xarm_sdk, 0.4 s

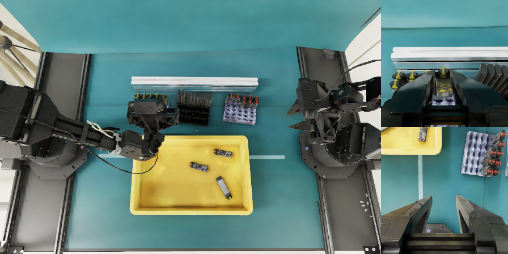R 40 -257 213, 1 42 -91, 100 0 2, 31. L 148 127 114, 93 -4 -36, -3 -100 3, 19. Camera -158 24 806, 29 -1 -96, 0 -100 1
right.set_servo_cartesian([40.4, -257.1, 212.9, 179.0, -25.0, 90.5])
right.set_gripper_position(378)
left.set_servo_cartesian([148.2, 126.6, 114.3, 175.3, -68.9, 2.7])
left.set_gripper_position(232)

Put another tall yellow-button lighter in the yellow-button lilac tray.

right.set_servo_cartesian([40.4, -257.2, 212.7, 179.1, -25.0, 90.3])
right.set_gripper_position(393)
left.set_servo_cartesian([149.0, 131.5, 102.6, 177.6, -69.1, 0.6])
left.set_gripper_position(49)
